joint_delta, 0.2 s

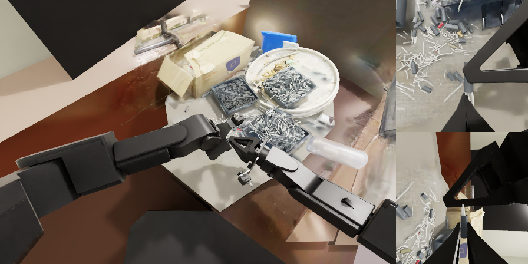R joints -7 35 50 -86 58 -19 -14, 474 -83 108, 58 81 -8, 8 3 100, 8. L joints 35 -19 -74 96 38 9 -65, 464 -42 92, 22 -37 -90, -87 -49 -1, 0. Torso joints 180. Base. Camera 217 25 602, 50 0 -86, 1 -100 0

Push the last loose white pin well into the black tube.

R500500500500500500500494 L498498500503501497503500
